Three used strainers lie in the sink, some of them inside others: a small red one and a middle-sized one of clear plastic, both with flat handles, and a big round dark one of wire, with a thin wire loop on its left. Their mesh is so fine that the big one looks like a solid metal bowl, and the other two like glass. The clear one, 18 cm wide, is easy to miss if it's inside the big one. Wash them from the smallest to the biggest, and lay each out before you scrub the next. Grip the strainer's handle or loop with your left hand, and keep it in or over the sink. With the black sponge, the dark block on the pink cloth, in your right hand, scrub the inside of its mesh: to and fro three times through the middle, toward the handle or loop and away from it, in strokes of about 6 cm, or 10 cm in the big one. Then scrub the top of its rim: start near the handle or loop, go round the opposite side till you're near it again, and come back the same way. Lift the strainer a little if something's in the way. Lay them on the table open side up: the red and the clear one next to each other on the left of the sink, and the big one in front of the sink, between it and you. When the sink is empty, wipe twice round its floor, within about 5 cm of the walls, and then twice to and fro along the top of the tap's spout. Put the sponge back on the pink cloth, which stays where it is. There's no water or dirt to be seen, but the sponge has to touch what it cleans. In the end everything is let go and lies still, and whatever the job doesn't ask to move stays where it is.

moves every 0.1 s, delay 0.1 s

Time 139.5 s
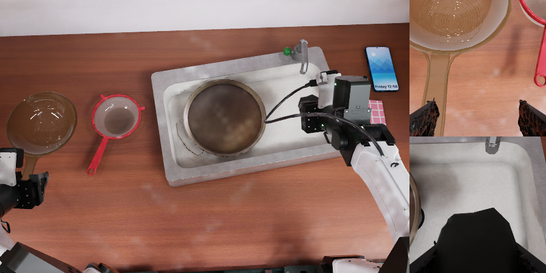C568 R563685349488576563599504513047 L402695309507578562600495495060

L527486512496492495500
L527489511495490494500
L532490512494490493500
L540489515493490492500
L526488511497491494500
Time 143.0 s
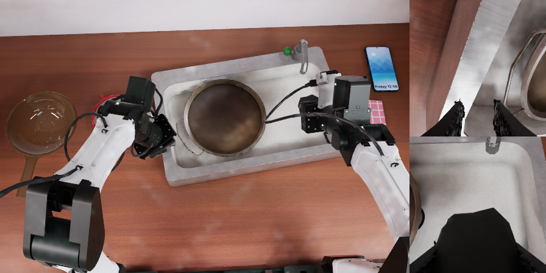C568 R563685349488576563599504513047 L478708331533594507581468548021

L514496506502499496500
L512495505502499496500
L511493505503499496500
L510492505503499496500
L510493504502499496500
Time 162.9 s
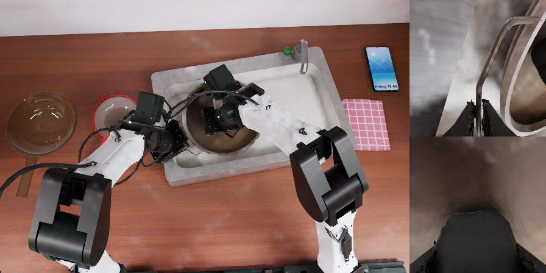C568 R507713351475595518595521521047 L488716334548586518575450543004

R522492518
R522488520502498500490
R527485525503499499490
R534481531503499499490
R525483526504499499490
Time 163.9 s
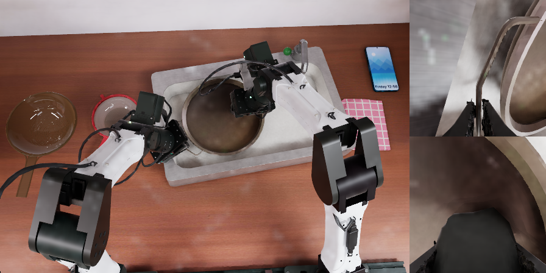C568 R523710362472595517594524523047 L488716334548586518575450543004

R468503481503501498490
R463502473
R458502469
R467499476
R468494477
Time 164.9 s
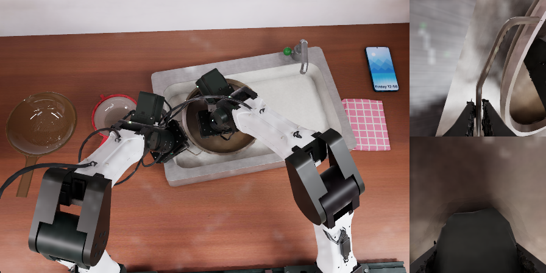C568 R502713348477595520596518523047 L488716334548586518575450543004

R508490507500500503490
R518494515501500503490
R527494520
R534493524
R533492525
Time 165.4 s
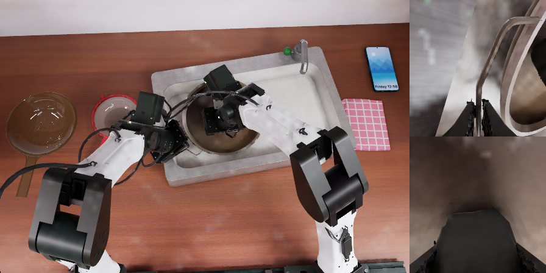C568 R509713352475595518596521520047 L488716334548586518575450543004

R522492518502497500490
R518489518502497500490
R519487519502498499490
R520486521503500499490
R517487520504500499490
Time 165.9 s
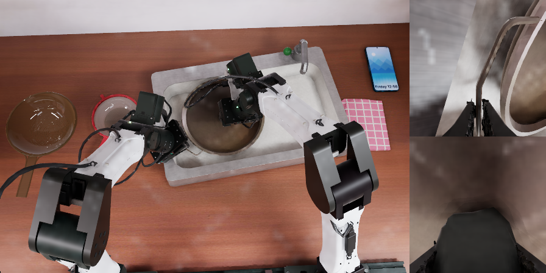C568 R516712357473595517595523522047 L488716334548586518575450543004

R513487518503500499490
R510487517503499499490
R509487517504500499490
R509487516504500499490
R509487516504501499490
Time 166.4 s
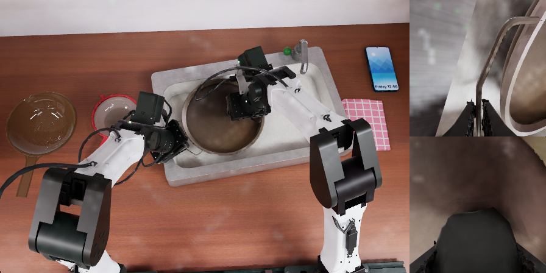C568 R521711359472595516594524523047 L488716334548586518575450543004

R506488514504501498490
R502489511504501498490
R502489511504501498490
R502489511504501498490
R502489511504501498490
R502489511504501498490
R502489511504501498490
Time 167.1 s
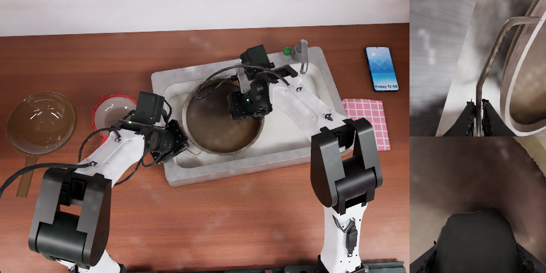C568 R521711360472595515594524523047 L488716334548586518575450543004

R502490510504501498490
R501492507504501499490
R499495503
R498496501
R497496501
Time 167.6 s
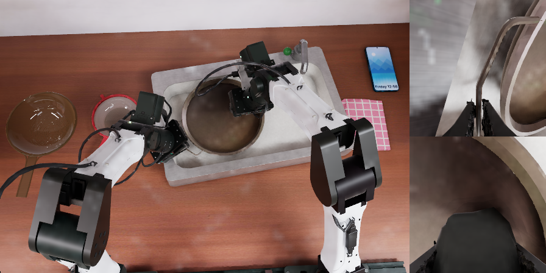C568 R523710362475595518595520522047 L488716334548586518575450543004

R497495501
R497495501
R496495501
R496495501
R496495501
R496495501
R496495501
R496495501
R496495501
R496495501
R496496501
R497496500
R498496500
R498496499
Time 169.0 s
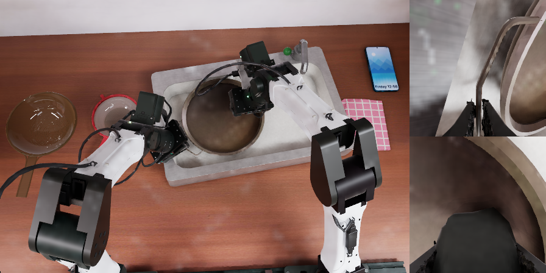C568 R523710362476595519595520522047 L488716334548586518575450543004

R498496499
R492493496
R487491492
R477480482499499501490
R468470473498498501490
R465453466497495500490
R467438468498493501490
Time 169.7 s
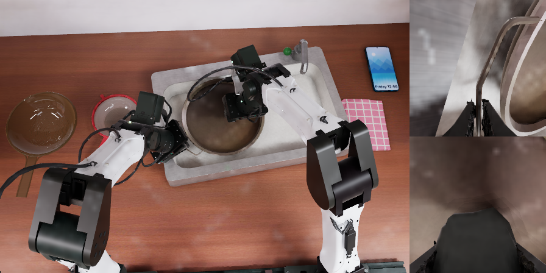C568 R517709356477597512595520523047 L488716334548586518575450543004

R473439472499493501490
R476449471499493502490
R479463472498494501490
R479477468497494501490
R477484464497493501490
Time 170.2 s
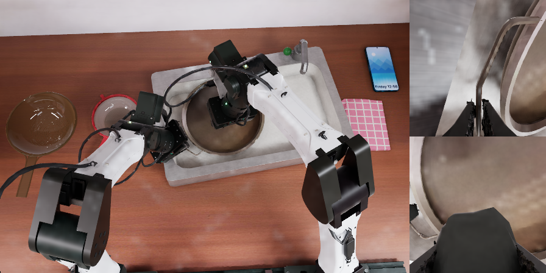C568 R508694344479598503593519531047 L488716334548586518575450543004

R479487462496493501490
R483498463496494501490
R488508467496496501490
R492514471495497500490
R494514480496499501490
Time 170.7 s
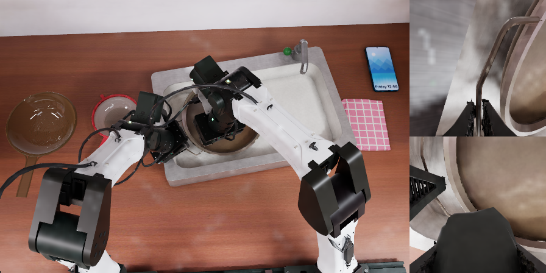C568 R501696333481598497590519538047 L488716334548586518575450543004

R496512487
R498511489
R499510489
R499509489
R499508489
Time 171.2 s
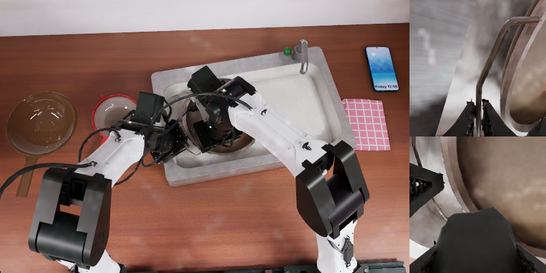C568 R500701331480598497590519539047 L488716334548586518575450543004

R499507489
R499507490
R500509491
R500508490
R500506490497499500490
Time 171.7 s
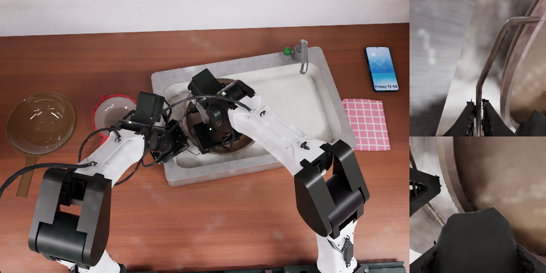C568 R500704331480598497590520539047 L488716334548586518575450543004

R500505490
R500504490
R500504490
R500504490
R500504490
R500504490
R499502492
R499501494
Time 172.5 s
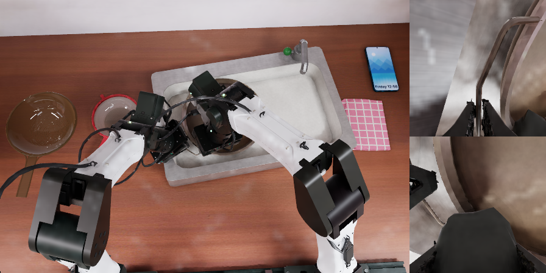C568 R501705330480598496590520539047 L488716334548586518575450543004

R498500495
R498499495
R498499496
R498499496
R498499496
R498499496
R498499496
R499499496
R499499496
R499499497
R499499497
R499499497
R500499497
R500499497
R499499498
R500499498
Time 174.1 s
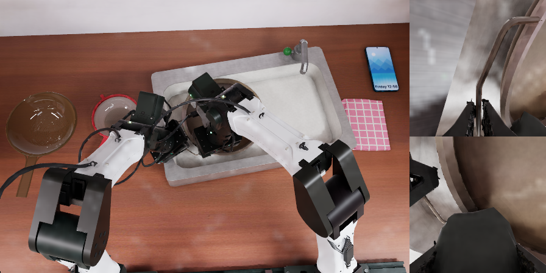C568 R501705330480598495590520539047 L488716334548586518575450543004

R500499498
R511495500503501498490
R523492501507503497490
R537492501510503493490
R547494504512503489490
R539496508510503489490
R543498515510502488490
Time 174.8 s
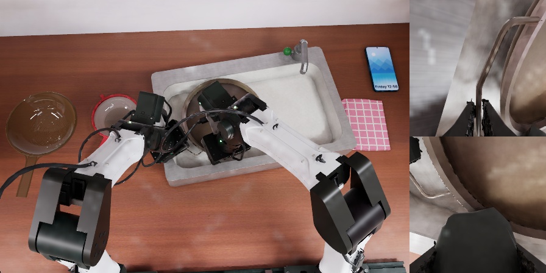C568 R508704325484599501591515539047 L488716334548586518575450543004

R547498520512502487490
R541497518510502488490
R542495524508501491490
R541494530506500495490
R537494527505500496490
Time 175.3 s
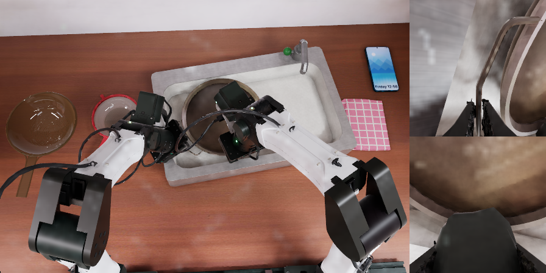C568 R520704329493599508592504538047 L488716334548586518575450543004

R535495530506497497490
R534496533508495498490
R530496530507495498490
R528499533508492499490
R525501537510490500490
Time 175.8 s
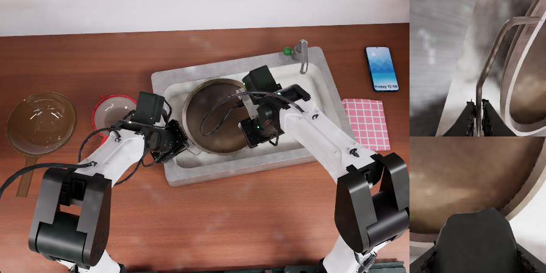C568 R531703340491598515591502542047 L488716334548586518575450543004

R524503537510490500490
R521504536509489500490
R516505539509487502490
R513505536508489502490
R508502541509488503490
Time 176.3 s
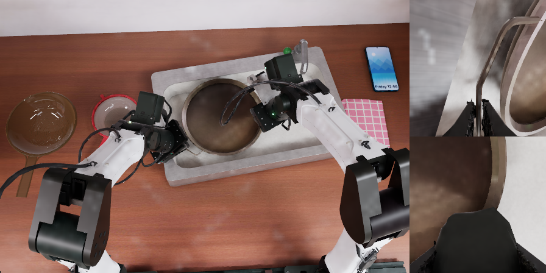C568 R537702352484595528586499552047 L488716334548586518575450543004

R503499548511487505490
R502499542509489504490
R498501533507489504490
R493501529506489504490
R489500531506488505490
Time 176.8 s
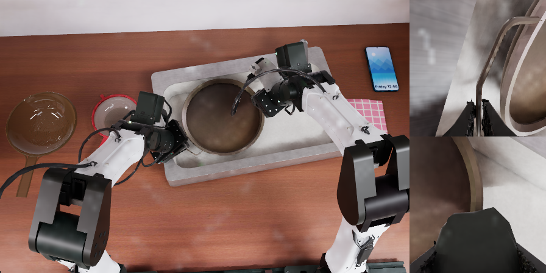C568 R536702363473590535577498564047 L488716334548586518575450543004

R489501530505488505490
R482500532504489505490
R474498534503490505490
R476499528502492504490
R471500522501492503490
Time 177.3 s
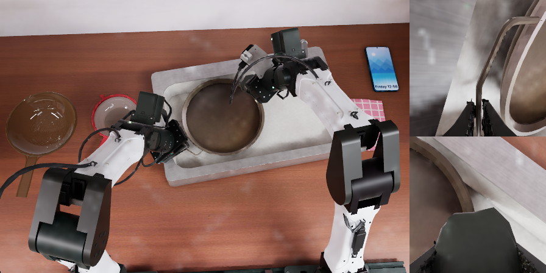C568 R529701373462586536568500573047 L488716334548586518575450543004

R464499519501492504490
R467499517501493503490
R466500513500493503490
R464499512500493503490
R469499512501495503490
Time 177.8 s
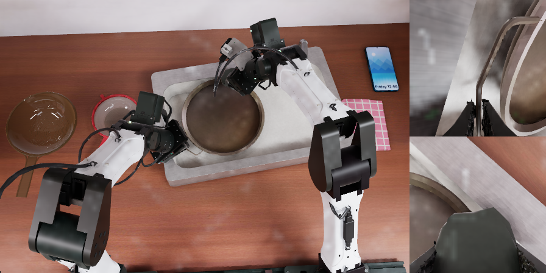C568 R515700377456584531560502580047 L488716334548586518575450543004

R467499504499494504490
R466498497497494505490
R471498498498495505490
R469496492497494507490
R468495487495494508490
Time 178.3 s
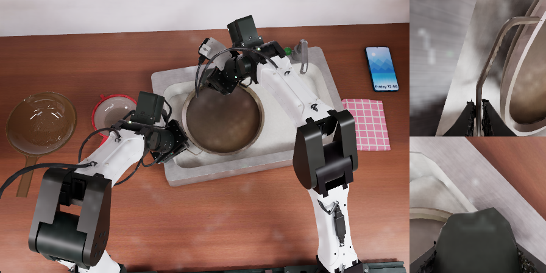C568 R502699375449582525551506586047 L488716334548586518575450543004

R474495490496495507490
R473496485495494508490
R474498480495494509490
R480499483495495508490
R483502474494496507490
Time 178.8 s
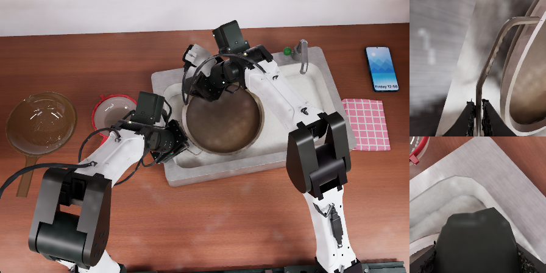C568 R491698367440578515542515589047 L488716334548586518575450543004

R486497469495497508490
R490493473496498507490
R493487474500500506490
R498488476503502504490
R501490476504503502490
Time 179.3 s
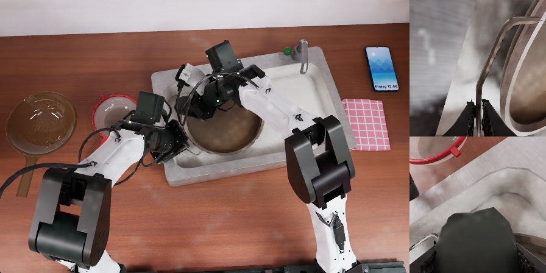C568 R486702355434575508537523590047 L488716334548586518575450543004

R502490482504503501490
R503491492504504500490
R504491501503504500490
R504491506502503500490
R503495506502503499490
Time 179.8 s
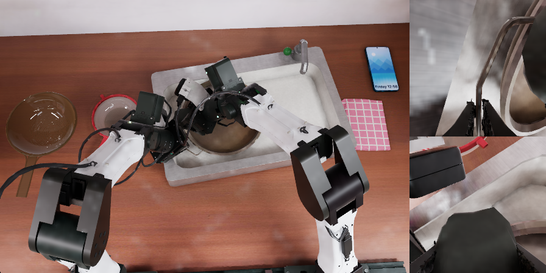C568 R486702347433574509537522590047 L488716334548586518575450543004

R503498506501502499490
R503501506
R503504505
R503507505500502499490
R503509504499502498490
R503511504
R503511504
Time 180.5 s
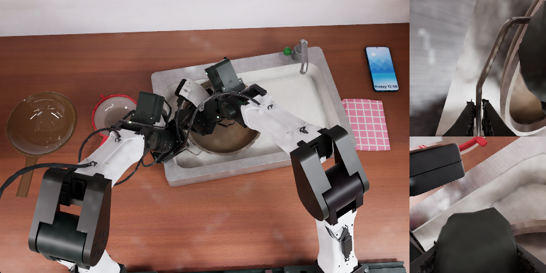C568 R486702347433574509537522590047 L488716334548586518575450543004

R503511504
R503510504
R503510505
R503510505
R503510505
R503510505
R503510505
R503509504
R503507504
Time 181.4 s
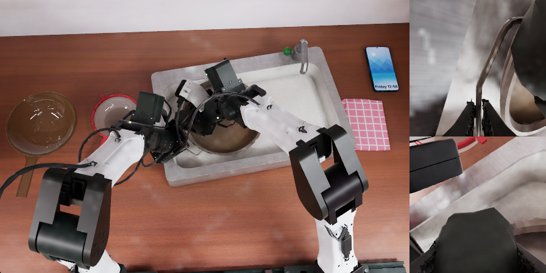C568 R486703347433574509537522590047 L488716334548586518575450543004

R503505504
R502505503
R503505503
R503505503
R503505503
R503505503
R503505503
R502505503
R502504503
R502504502
R501504502
R501504501
R501504502
R502504502
R502504502
R501504501
R504497515502502499490
R508491528506504498490
R507490528506504498490
R513488537507504495490
